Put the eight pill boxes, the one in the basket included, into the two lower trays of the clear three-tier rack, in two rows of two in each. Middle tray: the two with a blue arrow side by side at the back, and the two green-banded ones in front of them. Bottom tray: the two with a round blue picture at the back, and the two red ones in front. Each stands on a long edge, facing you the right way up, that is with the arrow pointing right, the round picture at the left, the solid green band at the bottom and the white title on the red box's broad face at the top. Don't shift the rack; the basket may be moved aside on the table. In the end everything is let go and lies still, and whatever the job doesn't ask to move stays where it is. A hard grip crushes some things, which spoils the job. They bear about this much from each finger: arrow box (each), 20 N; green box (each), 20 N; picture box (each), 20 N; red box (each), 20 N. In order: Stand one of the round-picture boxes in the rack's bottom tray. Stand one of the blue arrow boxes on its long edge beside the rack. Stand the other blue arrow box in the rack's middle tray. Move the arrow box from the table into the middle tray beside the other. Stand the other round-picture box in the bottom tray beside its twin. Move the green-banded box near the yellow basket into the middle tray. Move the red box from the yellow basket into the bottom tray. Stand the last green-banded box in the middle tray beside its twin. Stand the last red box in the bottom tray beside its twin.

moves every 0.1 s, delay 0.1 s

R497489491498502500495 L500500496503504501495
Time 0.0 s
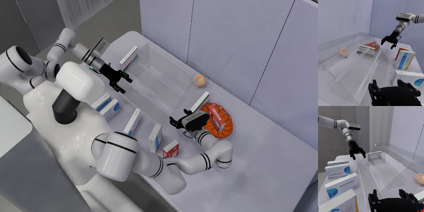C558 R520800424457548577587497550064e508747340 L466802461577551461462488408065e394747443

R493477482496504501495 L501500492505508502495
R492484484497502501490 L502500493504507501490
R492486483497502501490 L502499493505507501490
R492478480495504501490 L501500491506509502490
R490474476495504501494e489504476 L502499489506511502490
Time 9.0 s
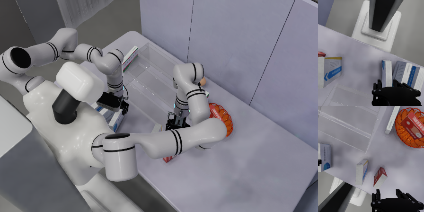C558 R517784390490598483595504470048e534709353 L458801429496600500408497539038e417728455

L494500504
L494499504
L494499503501499500500
L494499503
L496500502
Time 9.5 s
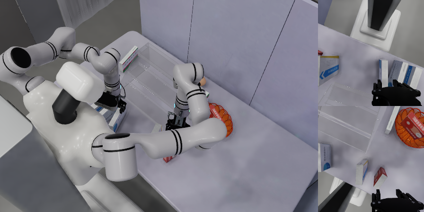C558 R517784390490598483595504470048e534709353 L455801430497600501408496538038e415728456

L498501502
hold
hold
L499511501
L499522501
L498527500500500500495
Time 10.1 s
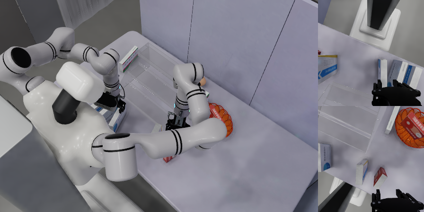C558 R517784390490598483595504470048e534709353 L455803431497600502408496538038e413729456

L499526499500500499495
L499521499500500500494
L500517498
L500509498499500500490
L500503499499500500490
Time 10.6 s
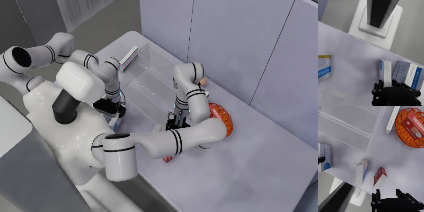C558 R517784390490598483595504470048e534709353 L454814431497600502408496538031e411733454

L500500500500500500490
L500500500500500500490
L500500500500500500490
L500500500500500500491
L500500500500500500491
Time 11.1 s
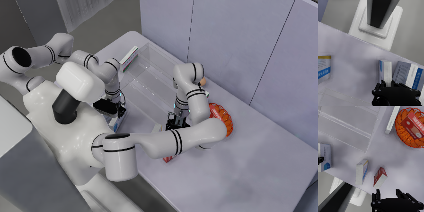C558 R517784390490598483595504470048e534709353 L454814431497600502408496538019e411734454

L500500500500500500495
L500500500500500500495
L500495500500500500495
L500490500500500500505
L501480500
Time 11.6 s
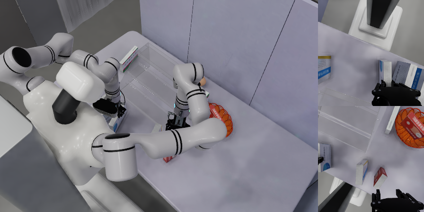C558 R517784390490598483595504470048e534709353 L454813431497600502408496538019e411733454

L500472500
L500482501
L500494501
hold
hold
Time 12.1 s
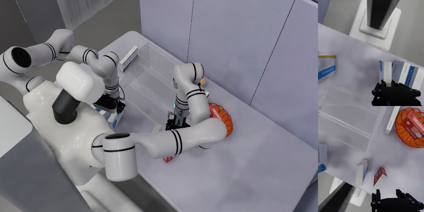C558 R517784390490598483595504470048e534709353 L454805431497600502408496538019e413730456

hold
L503497501500505500500
L506493502501511500500
L509490505502515500500
L511490505502518500500
L512490506502518500500
L512490505502518500500
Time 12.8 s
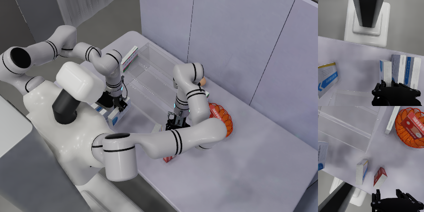C558 R517784390490598483595504470048e534709353 L458802432497600505420495560019e417726457

L513491506502519500500
L513493506502519500500
L513495507502518501500
L513496507502518501500
L515496507502518500500
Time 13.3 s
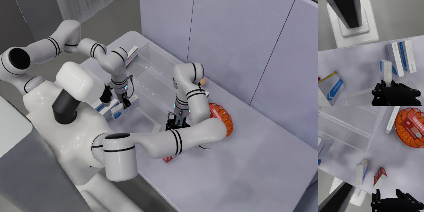C558 R517784390490598483595504470048e534709353 L464798435499600508445492583019e422720457

L514497507502518500500
L514498508502519500500
L514499508501519501500
L515499508501518501500
L515499507502518500500
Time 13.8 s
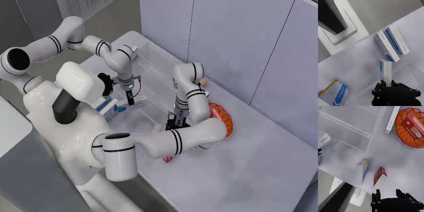C558 R517784390490598483595504470048e534709353 L471797439501599511477489597019e425716457

L515500507502518500500
L515500507502518500500
L515500506502518500500
L515501505501518501500
L516502505501518501500
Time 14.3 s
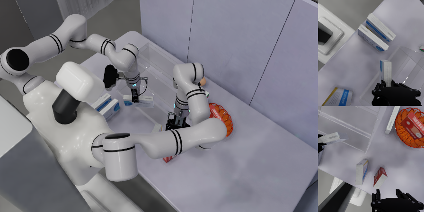C558 R517784390490598483595504470048e534709353 L478797442504599513511486598019e429713456

L517502502501518500500e506501494
L517503499501519500500e507503493
L518504498501519500500
L519505497501517500500
L517506496501515500500
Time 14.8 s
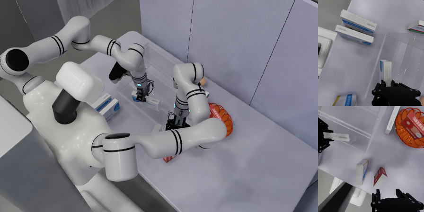C558 R517784390490598483595504470048e534709353 L487799443508599513544485589019e432713453

L512505495500511500500
L509505496500508500500
L508505497501507500500
L507505497500506500500
L506505498500505500500
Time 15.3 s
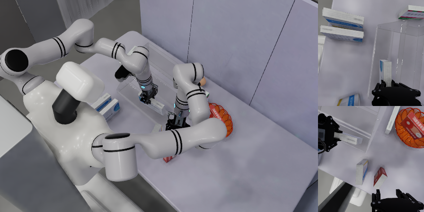C558 R517784390490598483595504470048e534709353 L492801442510599513559484579019e435713450

L505504498500504500500
L505504497500504500500
L504504498500504500500
L504504498500503500500
L502502499
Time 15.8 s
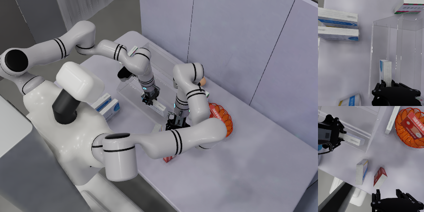C558 R517784390490598483595504470048e534709353 L495803441511599512564484575019e436713448

hold
hold
hold
L504510500500503500500
L508519501500504499500
L507522501
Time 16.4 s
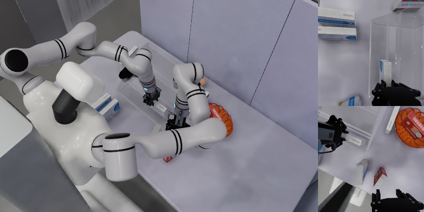C558 R517784390490598483595504470048e534709353 L496805442512599512566484573019e437714447

L504521502500501500500
L502514501
L501507500
L500502500500501500514
L500501501500500500506
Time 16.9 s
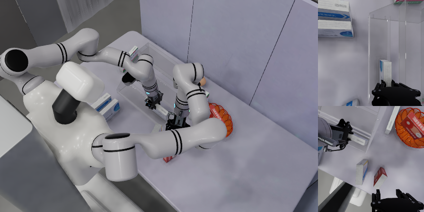C558 R517784390490598483595504470048e534709353 L498812442512599511567483572020e438718444

hold
hold
hold
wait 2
L500496500
L500492500
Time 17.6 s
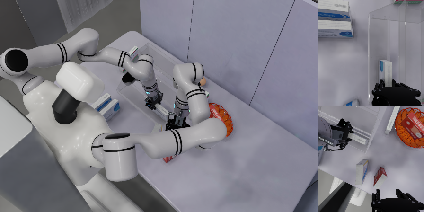C558 R517784390490598483595504470048e534709353 L498812442512599511567484572025e438717444

L501484501
L501478501
L502472502
L501468502
L501479502
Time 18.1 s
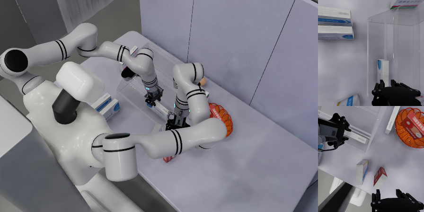C558 R517784390490598483595504470048e534709353 L498803442512599511567484572025e438713446

L501492501
hold
hold
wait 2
L492500500500506501513
L485500500499511502513
